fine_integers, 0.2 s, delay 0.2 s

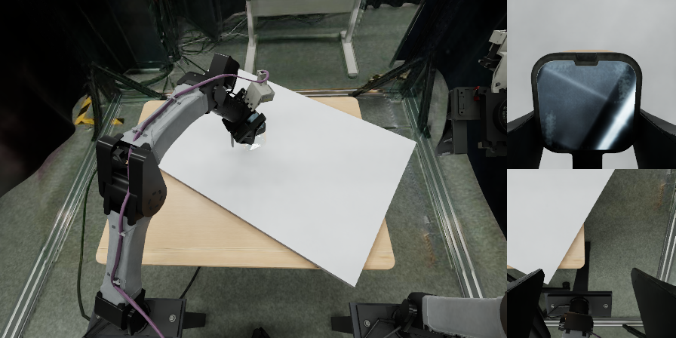R 274 -353 322, 47 1 -88, 0 -100 -2, 87. L 486 62 110, 26 -52 -82, -89 -46 2, 74. Camera 1 -2 724, 50 6 -86, 2 -100 -5
27391,-35338,32198,-30335,126,-7585,8700,48621,6185,11028,23292,-14028,7261,7447

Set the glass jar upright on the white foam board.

27396,-35339,32206,-30335,126,-7592,8700,48970,6140,8253,23631,-13994,7157,6217
